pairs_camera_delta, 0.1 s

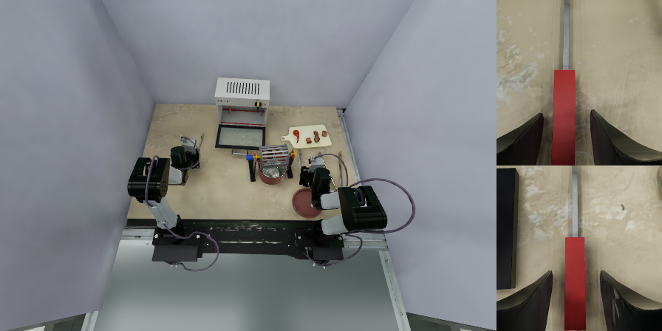R 286 43 1063, -6 -54 84, 100 -4 5, 43. L -274 -43 1102, 16 -52 84, 98 18 -7, 44. Camera 979, 2 -47 -88

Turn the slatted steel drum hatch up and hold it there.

R: grip=+1 | L: position x=+2 y=-2 z=-3 rotation rx=+0.3 ry=+0.4 rz=+0.4
